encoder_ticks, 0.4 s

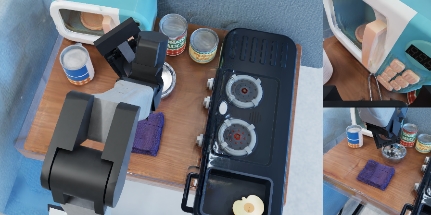R joints -2 109 53 16 -29 -39, 452 40 27, 69 46 -56, 67 -70 24, 44. Camera 8 -120 859, 38 9 -92, 22 -98 0
2022,3284,2651,2225,1719,1601,44

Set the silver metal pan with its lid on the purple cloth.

2023,3284,2656,2220,1718,1600,43
